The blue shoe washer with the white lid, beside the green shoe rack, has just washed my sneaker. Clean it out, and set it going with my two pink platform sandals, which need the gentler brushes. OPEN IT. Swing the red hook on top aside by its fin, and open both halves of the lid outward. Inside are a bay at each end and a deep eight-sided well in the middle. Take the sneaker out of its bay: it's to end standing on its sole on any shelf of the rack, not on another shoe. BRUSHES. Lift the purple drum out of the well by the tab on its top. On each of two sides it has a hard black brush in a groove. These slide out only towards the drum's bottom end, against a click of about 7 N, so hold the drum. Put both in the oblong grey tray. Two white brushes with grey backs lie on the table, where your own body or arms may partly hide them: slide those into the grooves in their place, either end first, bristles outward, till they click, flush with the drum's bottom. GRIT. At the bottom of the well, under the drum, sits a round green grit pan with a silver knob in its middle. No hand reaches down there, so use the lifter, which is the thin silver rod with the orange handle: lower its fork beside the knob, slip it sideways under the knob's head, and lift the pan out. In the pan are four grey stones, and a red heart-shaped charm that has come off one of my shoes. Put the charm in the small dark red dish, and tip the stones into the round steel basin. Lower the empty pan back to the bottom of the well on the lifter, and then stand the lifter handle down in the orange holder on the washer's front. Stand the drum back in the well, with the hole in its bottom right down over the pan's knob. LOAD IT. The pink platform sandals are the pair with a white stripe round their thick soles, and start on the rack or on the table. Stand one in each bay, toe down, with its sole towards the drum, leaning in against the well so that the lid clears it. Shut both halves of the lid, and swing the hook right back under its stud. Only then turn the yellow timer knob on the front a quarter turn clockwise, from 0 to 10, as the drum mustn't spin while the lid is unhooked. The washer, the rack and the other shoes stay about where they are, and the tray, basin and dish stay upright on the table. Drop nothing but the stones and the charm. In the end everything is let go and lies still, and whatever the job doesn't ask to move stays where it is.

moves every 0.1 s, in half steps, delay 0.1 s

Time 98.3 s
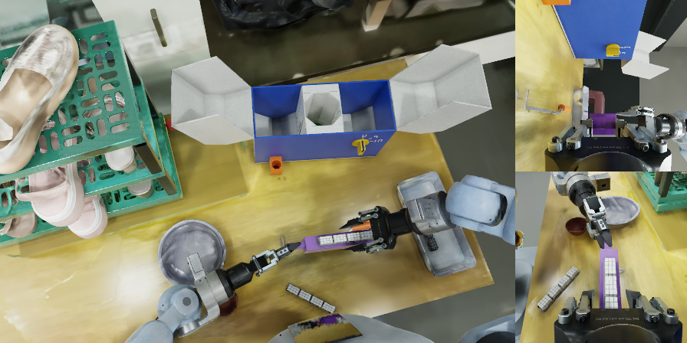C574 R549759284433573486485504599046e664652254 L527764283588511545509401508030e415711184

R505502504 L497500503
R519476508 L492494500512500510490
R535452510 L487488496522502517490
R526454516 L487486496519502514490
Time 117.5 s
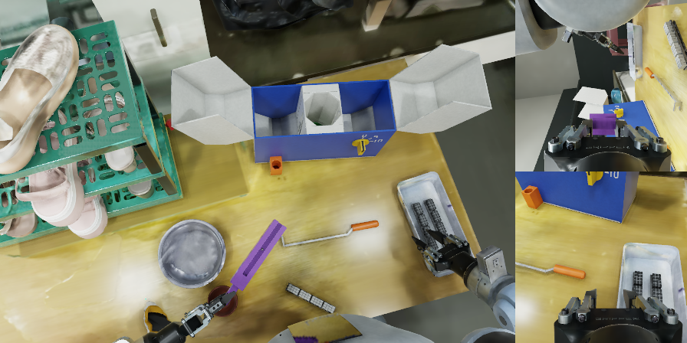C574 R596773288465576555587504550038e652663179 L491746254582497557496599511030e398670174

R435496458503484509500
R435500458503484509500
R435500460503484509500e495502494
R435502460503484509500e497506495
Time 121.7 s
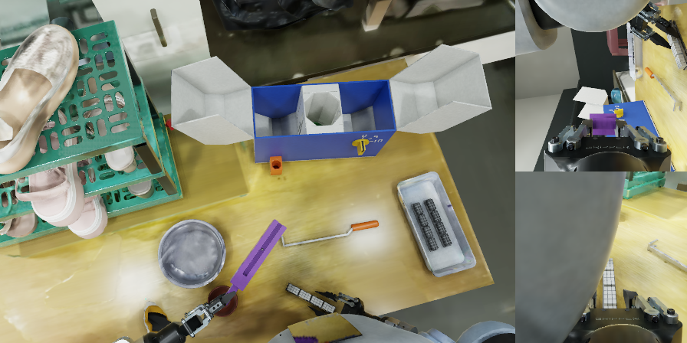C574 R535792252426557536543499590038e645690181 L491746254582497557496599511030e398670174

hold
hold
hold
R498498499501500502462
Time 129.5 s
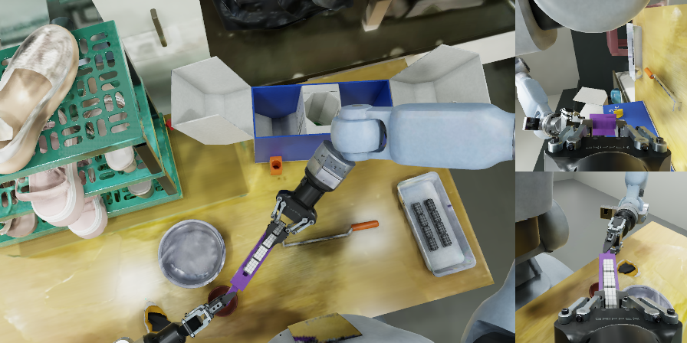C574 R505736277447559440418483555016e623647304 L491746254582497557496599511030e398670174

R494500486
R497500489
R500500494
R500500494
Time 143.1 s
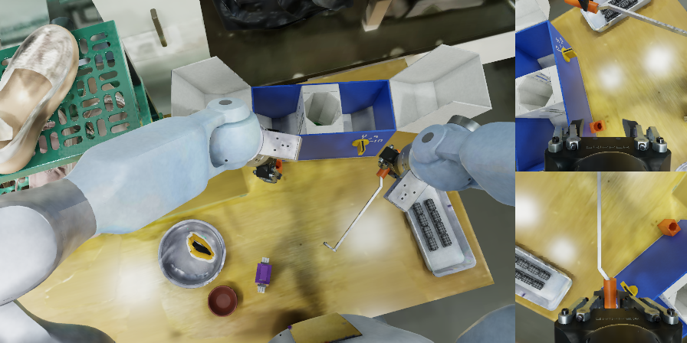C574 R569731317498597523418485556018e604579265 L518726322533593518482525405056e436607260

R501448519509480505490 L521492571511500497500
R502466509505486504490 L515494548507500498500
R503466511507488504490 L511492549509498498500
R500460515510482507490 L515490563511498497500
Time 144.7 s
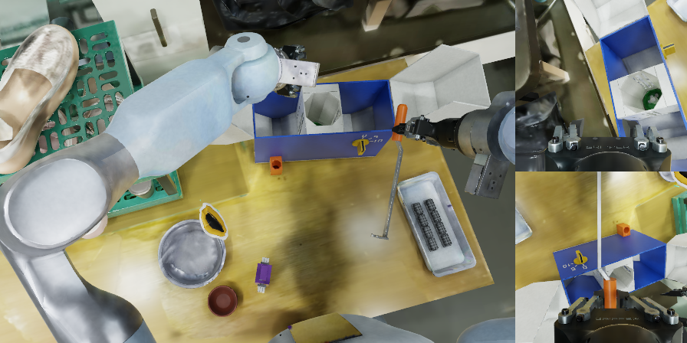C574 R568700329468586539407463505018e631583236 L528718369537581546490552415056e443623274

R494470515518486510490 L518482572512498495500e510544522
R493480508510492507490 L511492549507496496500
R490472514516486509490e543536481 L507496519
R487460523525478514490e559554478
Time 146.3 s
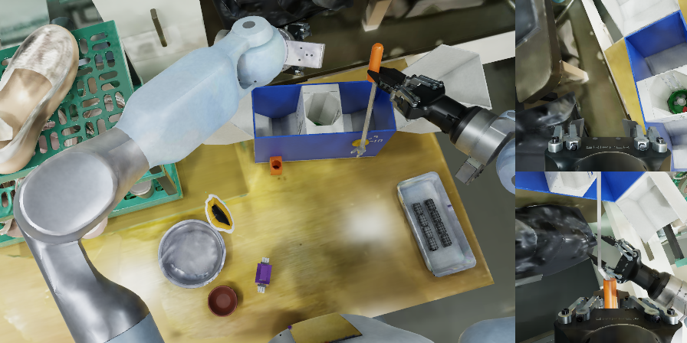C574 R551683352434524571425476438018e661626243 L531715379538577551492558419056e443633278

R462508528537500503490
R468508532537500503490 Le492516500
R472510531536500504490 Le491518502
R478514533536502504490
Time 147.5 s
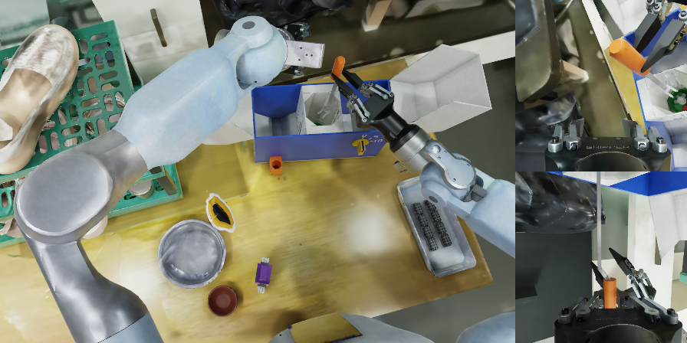C574 R541707362433494574426501433018e658690247 L531715379538577551492558419056e441636278

R503540503e486532492
R503540503e486532490
R505530504
R505520504
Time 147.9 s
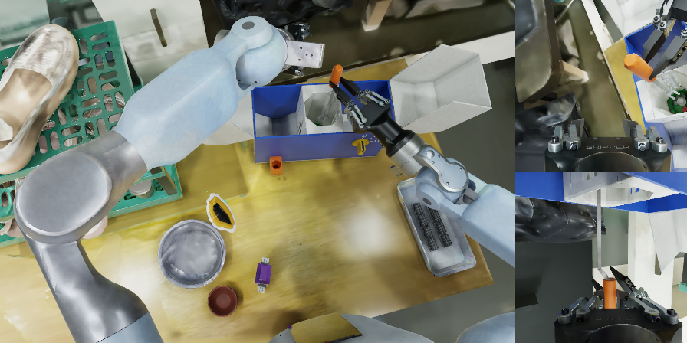C574 R541714363433493574425502433018e656694246 L531715379538577551492558419056e441636278

R502518501
R500516500
R500514500
R500512500 Le496512501
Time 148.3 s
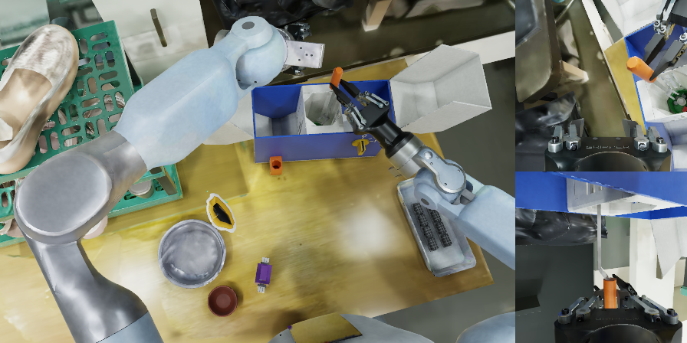C574 R542718363434494574425501433018e655696246 L531715379538577551492558419056e441637278

R500512500 Le496512501
R500512500
R500506500
hold
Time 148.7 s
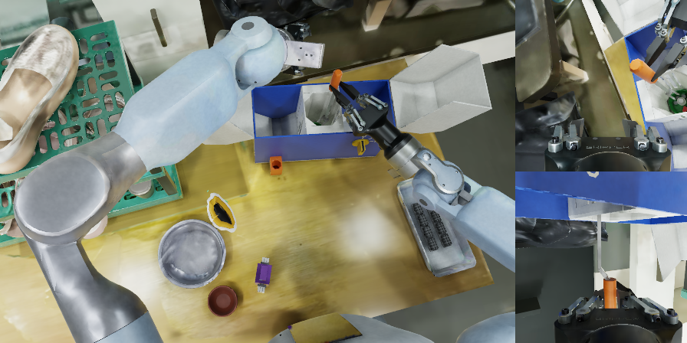C574 R542720363434494574425501434018e654697245 L531715379538577551492558419056e441638278

Re495510494
Re495510494
hold
hold
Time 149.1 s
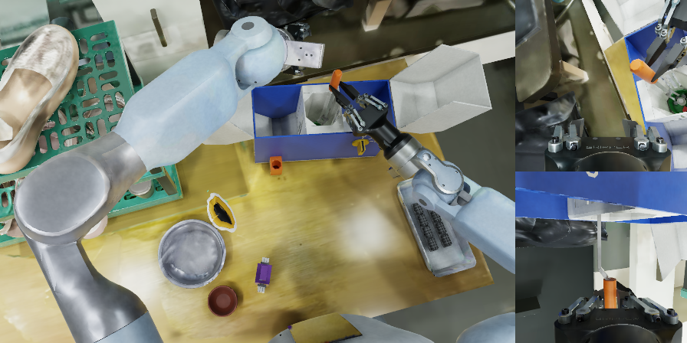C574 R542720363433493574425501433018e654698245 L531715379538577551492558419056e440638278

hold
R502516501 L496510472497494491474
R505530504 L492520443495490482475
R508538507 L491530426494490477482
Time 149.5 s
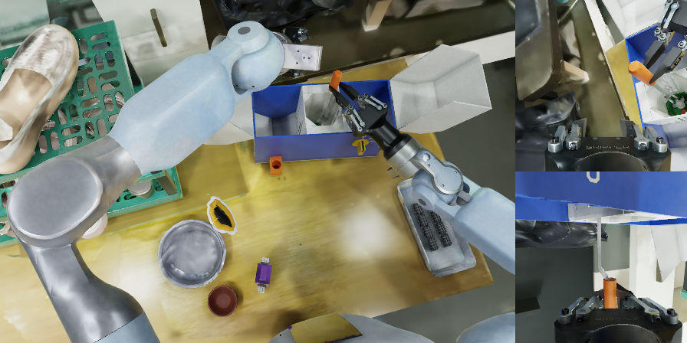C574 R542722363433493574426501433018e653700244 L529716375540575552500557418035e436640276

R507524506 L502520451496496486495
R503522503e486522492 L502520451496496486500
R499524502e483530489 L498518443496490480500
R503538503 L491532426492488477500e444528456
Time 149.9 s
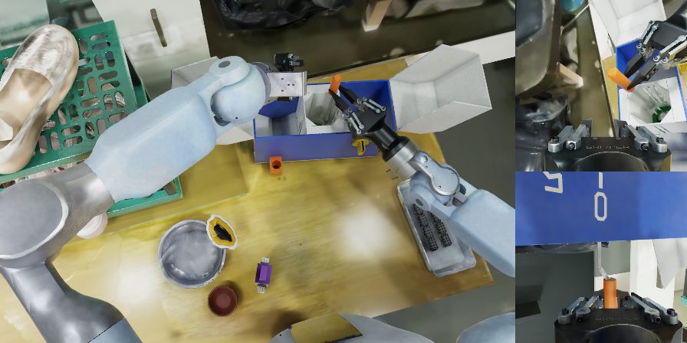C574 R543728364433493574426501433018e651703243 L527720364546571553512554417031e426646269

R503522503 L502518451496496486500e472506475
R502522501 L499522454497494491500
R500526500 L495526446496488486500
R500536500e478530489 L492542429492486483500
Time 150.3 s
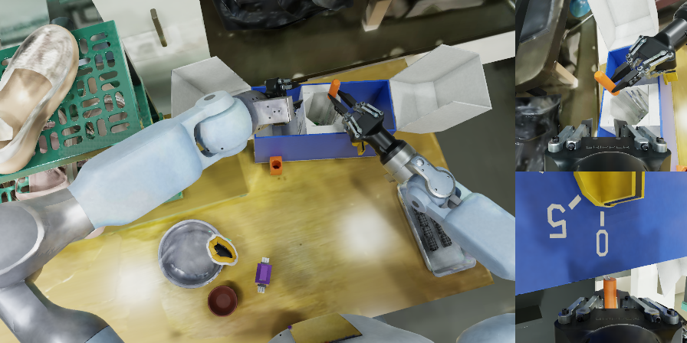C574 R543734364433494574425501433018e649707242 L526725354550568554524550417031e418651263

R499522502e481526488 L500528450495492488500
R503508503 L500528452494490492500e484502483
R503500503 L492532450495484490500e483502480
L488546436492484491500
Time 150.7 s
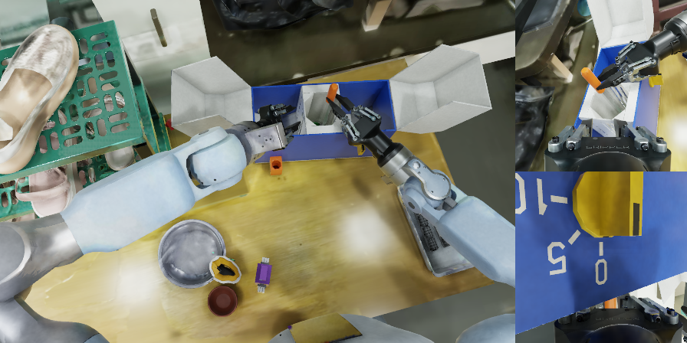C574 R543737364433493574425501433018e646710240 L525731345549565557536544418031e412656257

L493534452493490494500
R495500494e491514487 L495534455493490494500
R488500490e488516484 L485538452494484492500e488500484
R486498485 L483550439490482493500e488494484
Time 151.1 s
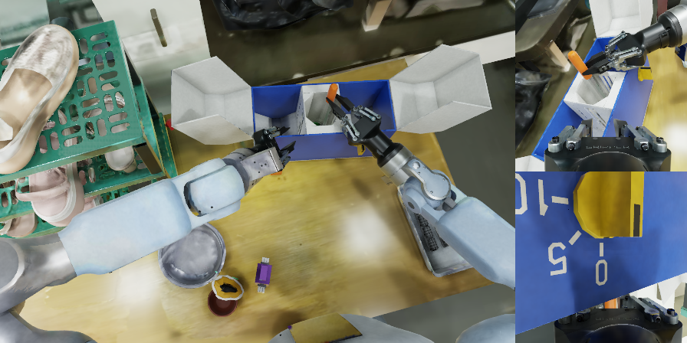C574 R542737363433493574425502433018e646711239 L522738336547565560548538421031e409659253

R490496491 L488534457492490498500
R488496490 L484530462490490497500
R487498488 L473538457488482497500
R482498484e489514486 L468548445486480498500e495490494
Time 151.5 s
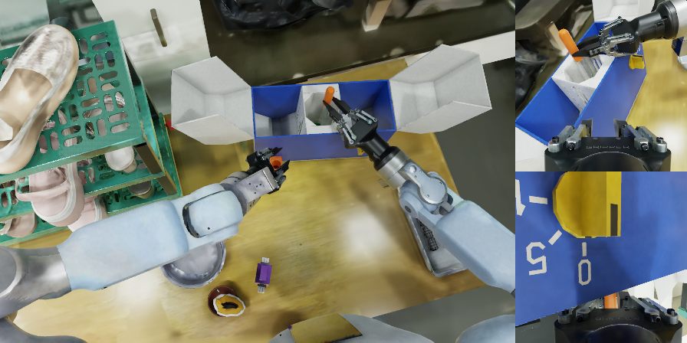C574 R540737362434493574425502434018e645713238 L517745328542568560557532424031e407659251

R487500488e489514486 L483534458490490499500e504472507
R495496494 L475528465489492503500
R498496499 L463532464482486503500
L455538455480484503500
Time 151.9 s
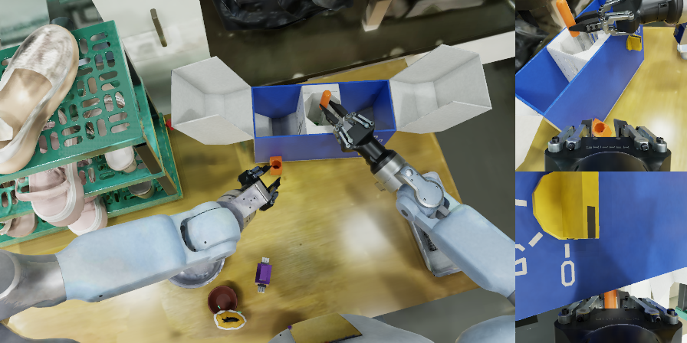C574 R539737360434493575425501434018e644714236 L511753319536575556564524427031e406657249

R498488499 L452534459480484504500e493474489
R498478499 L446532457475486505500e496462493
R500472500 L449520468480490504500
R501452502 L444520471479490506500
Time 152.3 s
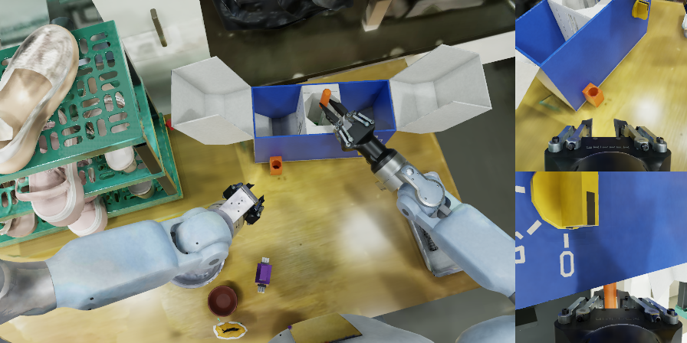C574 R539734360433494574425502433018e645713236 L501759311529584547570515431031e405653246

R501432502e516482501 L441520468475490507500e498458493
R499426502e514484502 L445516475479492506500e504448501
R498428499 L442514479481492509500
R500424500 L440518470477490508500
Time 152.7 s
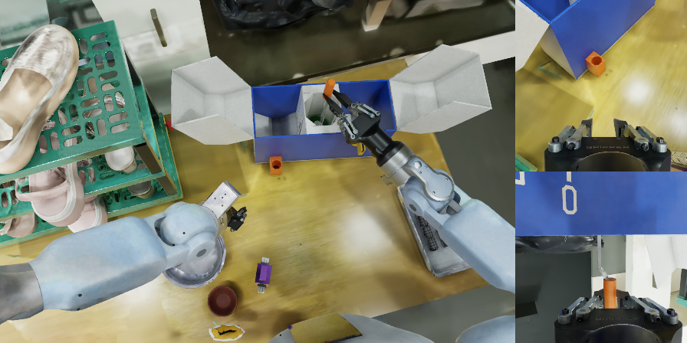C574 R539723361434494575425501434018e648709237 L491763304522592533574506433031e404646244

R498422499 L442516477479490506500
R496422499 L465510490489494503500e515452513
R496422499 L487502500e524446526
R497422497 L491500502
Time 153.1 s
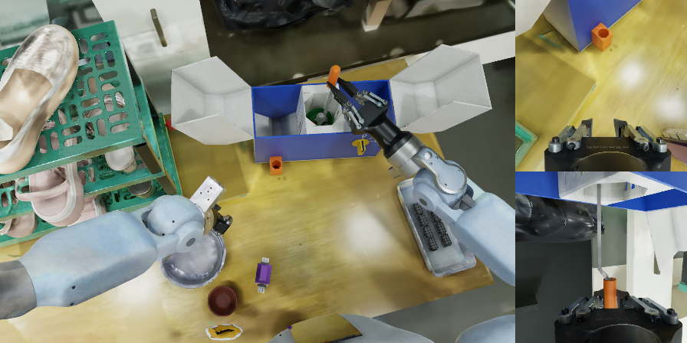C574 R540709361434494575425501434018e651704238 L484765301519595525577501436031e405640245

R497420497 L494500500
R496418499 Le520468518
R496422499 Le526460524
R497448497 L494500500
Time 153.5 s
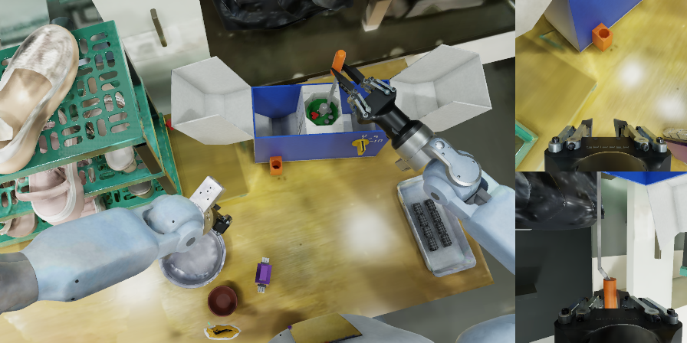C574 R540695362434494575425501434018e654700240 L484765301519595525577501436031e408635247

R497460497 L494502500
R498462499
R498456499 Le520474516
R498464499 Le525468520
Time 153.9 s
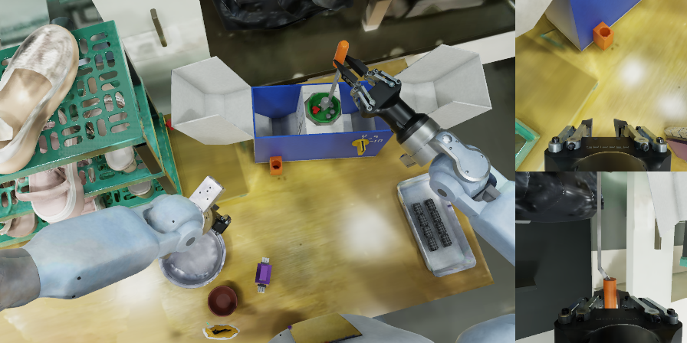C574 R540688361434494574425501433018e655698241 L484765301520595525577501436031e410632249

R497470497 L496500501
R499474498
R498478499
R498480499 Le514484510
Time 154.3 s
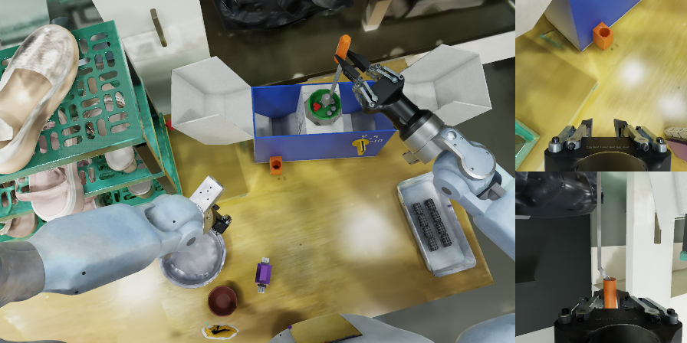C574 R539685361433494574425501433018e656696242 L484765301519595525577501436031e412629251

R498480499 Le516482511
R498478499 L496500501
R498482499
R499486498
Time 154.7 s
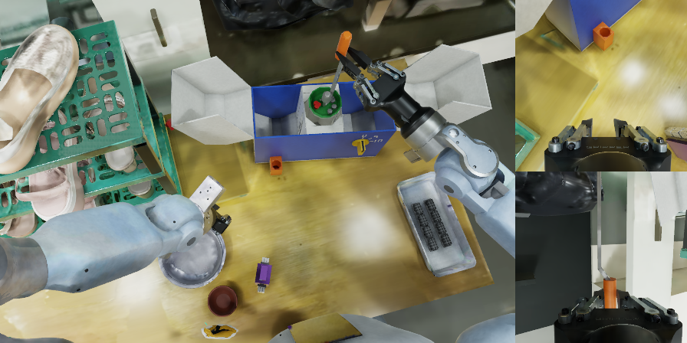C574 R539682361434494574425501433018e656696243 L484765301519595525577502436031e414627252

R499490498
R498494499
R498496499
R500496500
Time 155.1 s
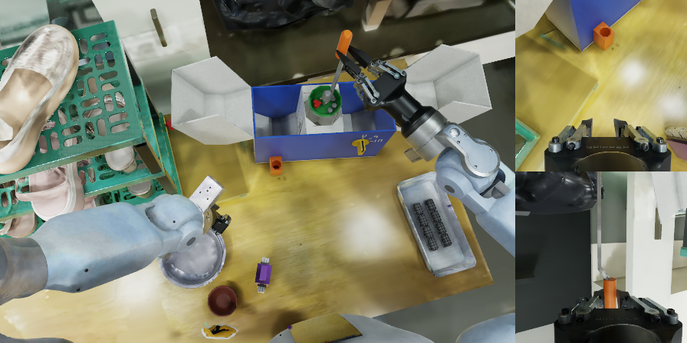C574 R539682361433494574425501433018e656695243 L483765301519595525577502436031e414627252

R500496500
R500496500
R500494500
R500494500
R500496500
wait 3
R483492472502492501490
R468488447500484500490
R461490434498480501490
R474492455498486499490
R474498455498486499490 Le510490507
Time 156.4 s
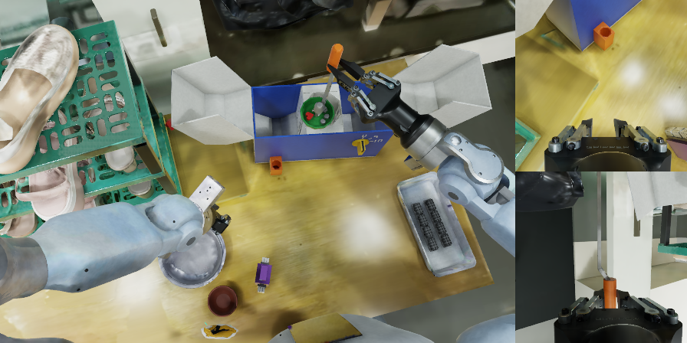C574 R533679351426493567433501426018e658692241 L483765301519595525577502436031e414627253

R467502442498484499490 Le512488508
R461504434498482501490
R472502454498486501490
R473514459498488499490
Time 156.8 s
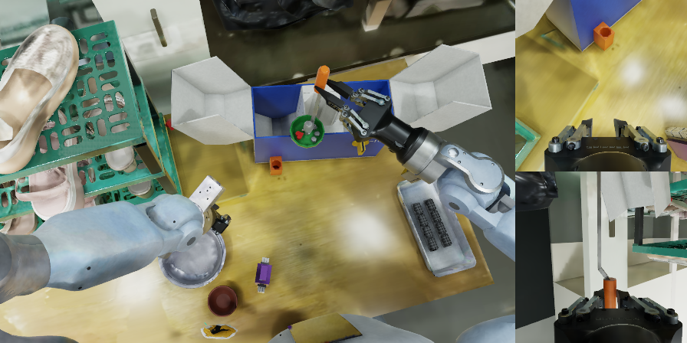C574 R527679340419494558442500419018e659690240 L483765301519595525577502436031e415625253

R467526449500486500490
R462534439498482499490
R474524461498488499490
R477528466500490500490
